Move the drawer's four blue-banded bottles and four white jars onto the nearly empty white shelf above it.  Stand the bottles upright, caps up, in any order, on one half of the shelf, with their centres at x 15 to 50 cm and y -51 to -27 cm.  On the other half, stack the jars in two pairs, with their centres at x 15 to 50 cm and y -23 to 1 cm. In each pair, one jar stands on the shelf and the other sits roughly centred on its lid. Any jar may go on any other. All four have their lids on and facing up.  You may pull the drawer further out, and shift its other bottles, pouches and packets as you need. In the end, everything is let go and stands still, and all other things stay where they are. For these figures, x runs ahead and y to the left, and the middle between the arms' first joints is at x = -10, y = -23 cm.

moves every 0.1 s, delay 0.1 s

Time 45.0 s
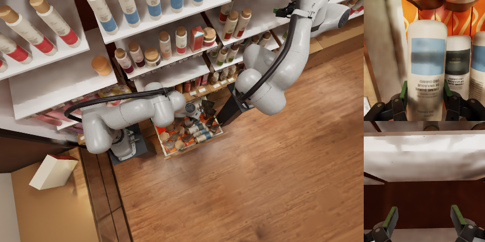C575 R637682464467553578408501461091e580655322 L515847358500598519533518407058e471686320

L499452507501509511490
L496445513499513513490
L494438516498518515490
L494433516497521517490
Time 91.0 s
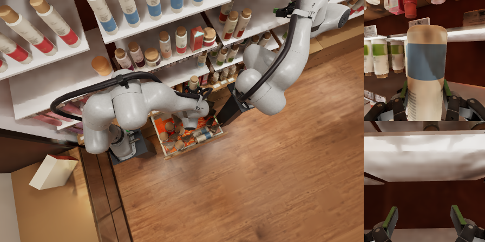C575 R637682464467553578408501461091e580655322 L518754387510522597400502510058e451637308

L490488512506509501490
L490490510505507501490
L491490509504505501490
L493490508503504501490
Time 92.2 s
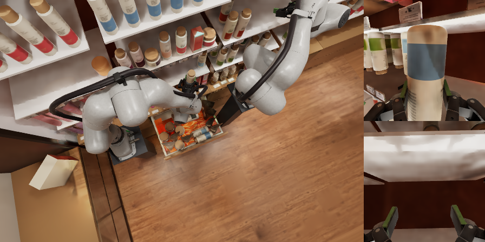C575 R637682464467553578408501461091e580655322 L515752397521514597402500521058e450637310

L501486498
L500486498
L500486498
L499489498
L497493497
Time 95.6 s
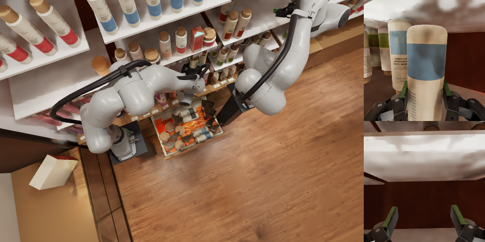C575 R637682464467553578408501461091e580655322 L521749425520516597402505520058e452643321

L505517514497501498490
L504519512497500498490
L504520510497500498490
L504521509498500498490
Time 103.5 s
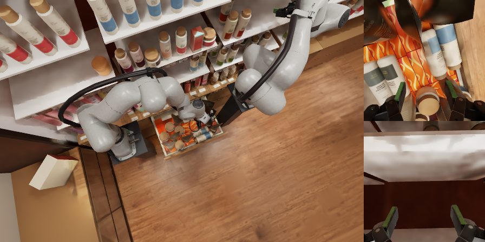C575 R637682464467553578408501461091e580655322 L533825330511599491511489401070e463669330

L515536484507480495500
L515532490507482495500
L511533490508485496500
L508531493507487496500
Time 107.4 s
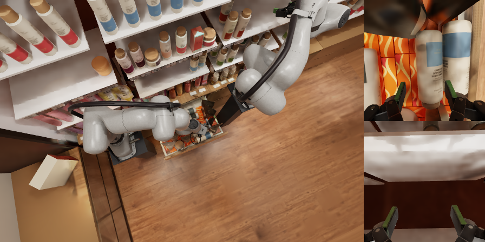C575 R637682464467553578408501461091e580655322 L534849321518598508539500408070e475690305

L504525501
L505519501
L506514501
L505510501
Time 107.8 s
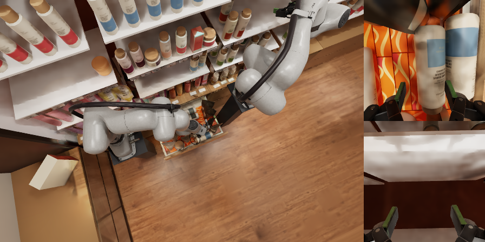C575 R637682464467553578408501461091e580655322 L533854321518598508538500408070e475694305

L503509506500504499500
L500509510500509499500
L498509513500512500500
L497508515499514499500
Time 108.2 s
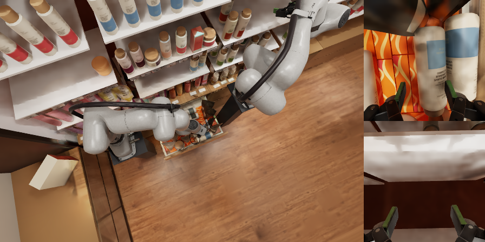C575 R637682464467553578408501461091e580655322 L533854322518598507534501406070e475695306

L499507510499510499500
L499507506499506499500
L500509499499503500500
L502510491
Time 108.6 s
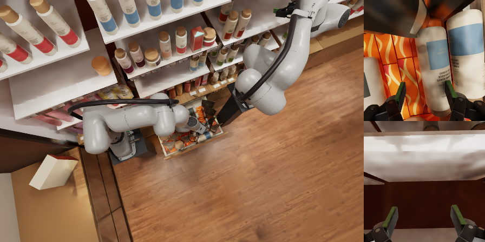C575 R637682464467553578408501461091e580655322 L533854325519598506526501403070e474695311

L503515490
L503518491
L502520493
L502519495
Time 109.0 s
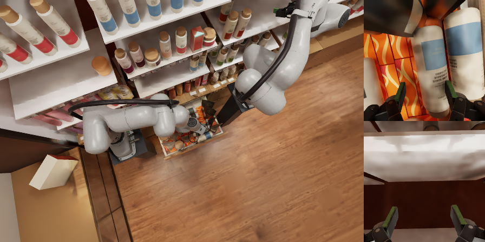C575 R637682464467553578408501461091e580655322 L533855323519598505525501403070e474696310

L500520498
L499522500
L498524501
L497525503
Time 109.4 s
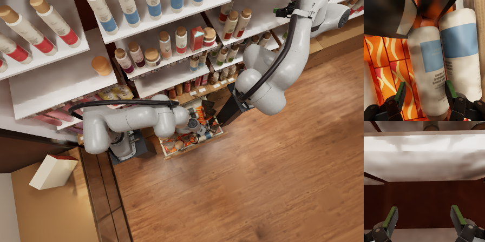C575 R637682464467553578408501461091e580655322 L534857322520598505524500403070e474698310

L496522504
L498517504
L500512504
L501508503
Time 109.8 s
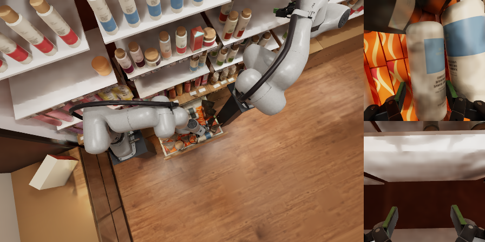C575 R637682464467553578408501461091e580655322 L533861322519598505524500403070e474702310

L501507502
L501506502
L501506502
L501505501
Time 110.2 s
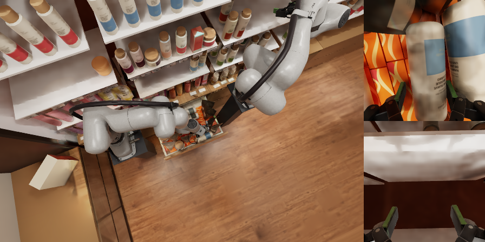C575 R637682464467553578408501461091e580655322 L533862322519598505524500403070e474703310

L500504501500499499460
L500502500500499499460
L500500500500500500460
L500499500500500500460
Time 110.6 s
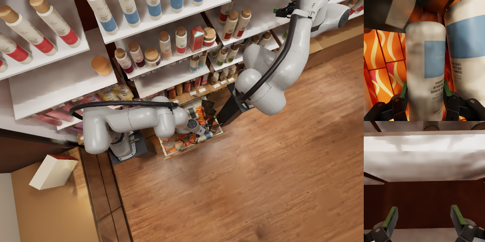C575 R637682464467553578408501461091e580655322 L533863323519598505524500403057e474704310

L500499500500500500460
L500499500500500500460
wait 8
L497496499
L495494499
L495487499
L495480499
L494473499
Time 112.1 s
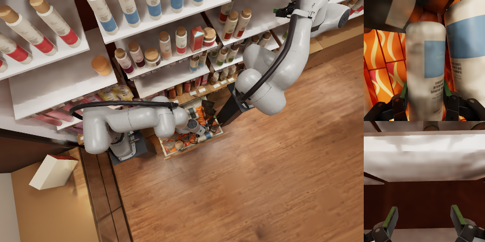C575 R637682464467553578408501461091e580655322 L533863323519598505524500403057e474704310

L495465498
L495459498
L495456497
L495454497499501500490
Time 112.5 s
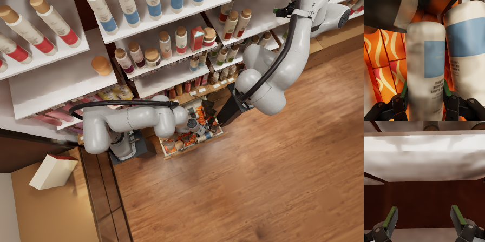C575 R637682464467553578408501461091e580655322 L533859323519598505524500403057e474700311

L495454497499503501490
L494452498498505502490
L494449498497508503490
L493445497496510504490
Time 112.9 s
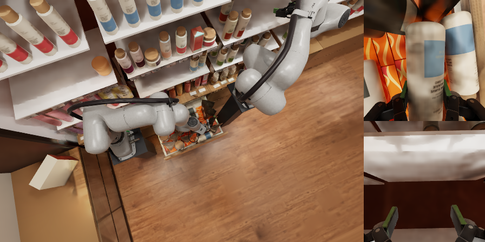C575 R637682464467553578408501461091e580655322 L534851323519598504521500402057e474692312

L492441495495512505490
L489437494496512505490
L486434492496512505490
L482429490497510504490
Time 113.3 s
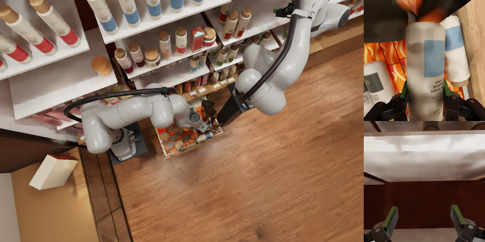C575 R637682464467553578408501461091e580655322 L534839325516599500513498401057e471680318

L479426487498509504490
L479423486499507504490
L479422486500506505490
L484421486501506506490
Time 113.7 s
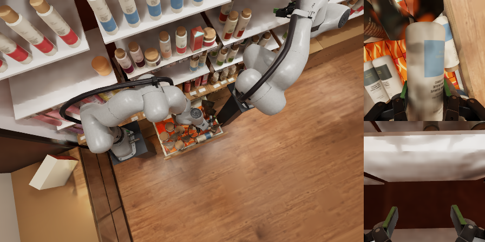C575 R637682464467553578408501461091e580655322 L532823324512599498508497400057e466666321

L488422488501507507490
L492426492502511511490
L494431497502515514490
L495443501503519516490
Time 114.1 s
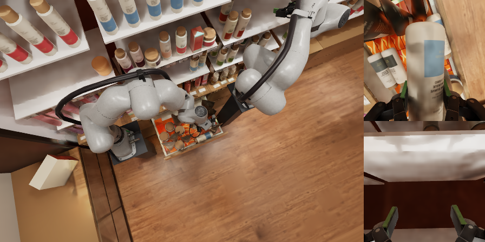C575 R637682464467553578408501461091e580655322 L531805322503600500503500400057e459651320

L498453503503522516490
L501464502503523516490
L502470500503524516490
L502473497503525515490
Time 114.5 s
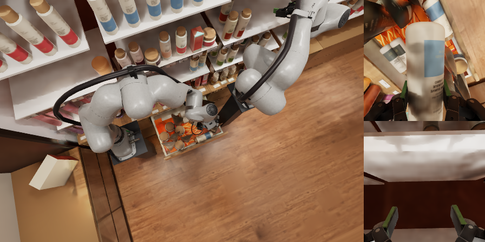C575 R637682464467553578408501461091e580655322 L529793325486599505484503401057e455645319

L503474495503525515490
L503476493504526515490
L503477492504526515490
L503478491505526515490
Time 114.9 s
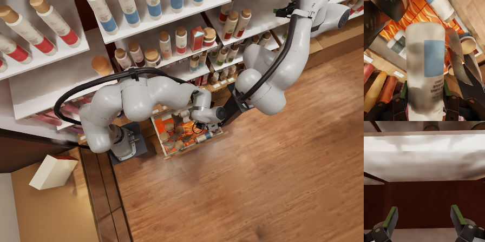C575 R637682464467553578408501461091e580655322 L528787327473595516462504408057e456645316

L503479492506526515490
L502480493507525515490
L501480495507525515490
L500480498508525515490
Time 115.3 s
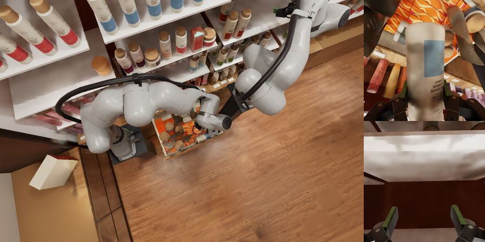C575 R637682464467553578408501461091e580655322 L527781327465588531442505419057e458646312

L499479501508525514490
L497478506510525514490
L495477509511525514490
L491475514512524514490
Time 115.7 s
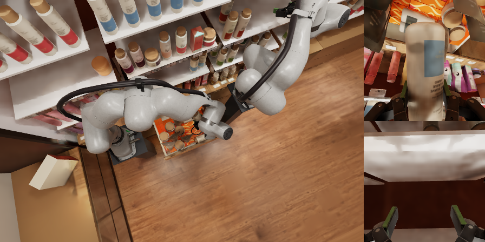C575 R637682464467553578408501461091e580655322 L526777330463579549425505435057e459646307

L487474518512524513490
L482472523513524513490
L477469528513524512490
L473465532514524511490
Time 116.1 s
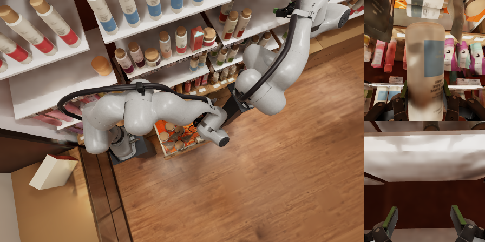C575 R637682464467553578408501461091e580655322 L525773337468567567412506453057e459646304

L470462534513523510490
L473466525510518509490
L473467524509517508490
L474468525509518507490
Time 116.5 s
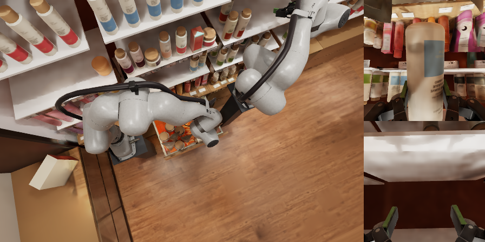C575 R637682464467553578408501461091e580655322 L520767349478554581404505471057e456641303

L476471523508517506490
L473471526509516505490
L472471527510516504490
L472471526510516504490
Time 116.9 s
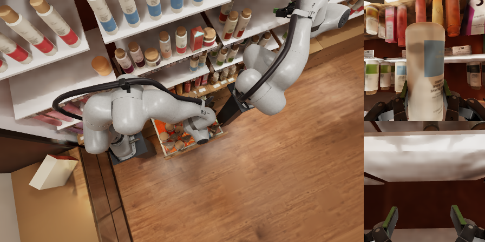C575 R637682464467553578408501461091e580655322 L516762360489543589401503486057e452637303

L471471527510516503490
L470471528510516503490
L471471527509515502490
L470475527508514502490
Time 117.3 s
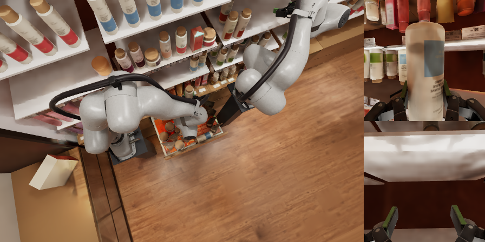C575 R637682464467553578408501461091e580655322 L511756371503531595400502502057e447633304

L471480525507513502490
L472483523506511502490
L476486516504508502490
L481487512503506501490
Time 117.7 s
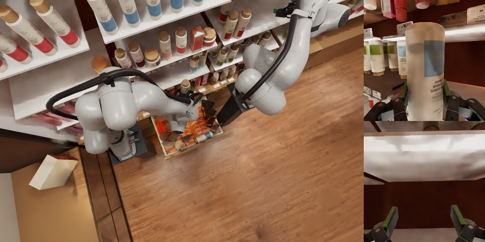C575 R637682464467553578408501461091e580655322 L505754381515523596401502515057e444631306

L486486508503505501490
L488485507502504501490
L488484505502503501490
L490480506502503501490
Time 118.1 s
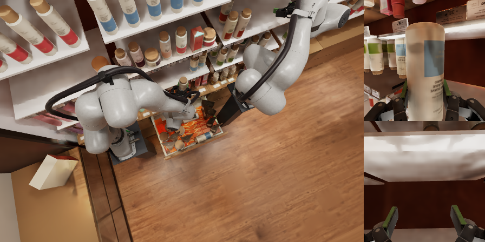C575 R637682464467553578408501461091e580655322 L502754386519520596402502519057e443630308

L491475507
L492476504
L492479500
L492484496
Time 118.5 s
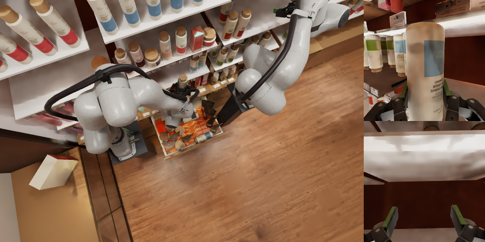C575 R637682464467553578408501461091e580655322 L502751389521519596402502521057e442630309

L492487494
L492488494500501503490
L493488495500501503490
L496488496
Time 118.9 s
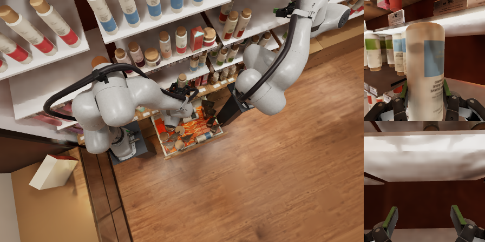C575 R637682464467553578408501461091e580655322 L501750389521519596402502521057e440628308

L499491497
L501495499
hold
L502503501
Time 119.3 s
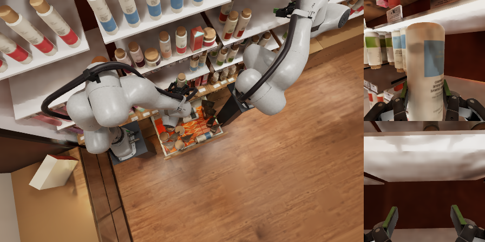C575 R637682464467553578408501461091e580655322 L499746388522519596402500522057e437626307

L502504501
L502504501
L502504501
L502504501
L502504501
L502504501
L502504501
L502503501
L502502501
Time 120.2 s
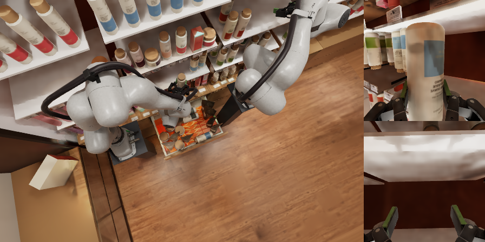C575 R637682464467553578408501461091e580655322 L499747387522520596402500522057e437626307

L503500501
L502499501
hold
hold
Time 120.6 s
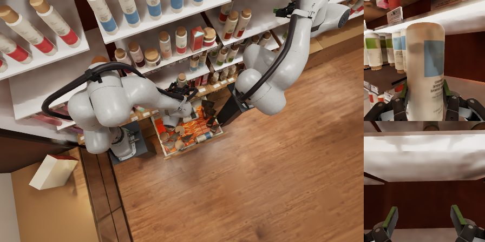C575 R637682464467553578408501461091e580655322 L500747388522520596402500522057e438626308

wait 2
L501501509499499499490
L503502519
L506504533497499499490
L508508545495499499490
